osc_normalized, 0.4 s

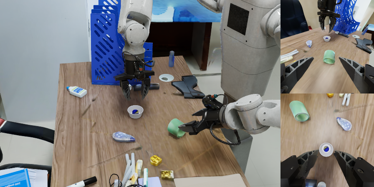R 361 -167 93, 5 17 -98, 98 -19 2, 50. L 273 57 97, 30 -80 -53, -93 -36 1, 79. Camera 886 844 862, -40 -73 -55, -88 47 0

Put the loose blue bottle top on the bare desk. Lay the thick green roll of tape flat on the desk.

[-0.011, 0.015, -0.016, -0.028, 0.025, 0.102, -0.26, -0.017, -0.030, -0.035, 0.038, 0.000, -0.056, -1.00]
